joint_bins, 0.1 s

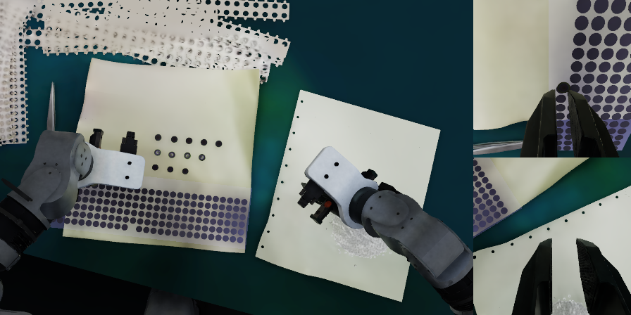R joints -26 -62 13 -35 64 67 8, 252 -110 86, 41 50 -77, 77 -64 -1, 18. L joints -64 70 -71 -3 -1 29 -70, 267 212 30, -1 0 -100, -99 11 1, 8. Camera 149 -1 864, 17 0 -98, 0 -100 0

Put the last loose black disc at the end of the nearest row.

128 128 128 128 128 128 128 58 124 122 127 123 129 139 126 3
